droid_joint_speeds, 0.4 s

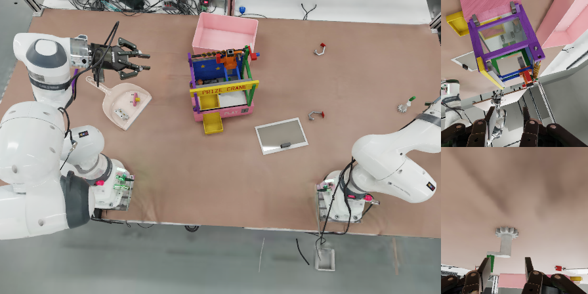R joints -43 56 -32 -79 60 78 21, 388 -962 81, 33 74 -59, -93 36 -6, 44. L joints 27 -60 -25 -165 -87 94 -52, 331 296 401, 25 -87 -43, 95 13 30, 33. Camera -207 10 1090, 32 1 -95, 5 -100 1

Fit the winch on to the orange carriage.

[-0.02, 0.09, 0.03, 0.07, 0.03, 0.00, 0.10, 0.48, 0.00, 0.00, 0.00, 0.00, 0.00, 0.00, 0.00, 0.60]
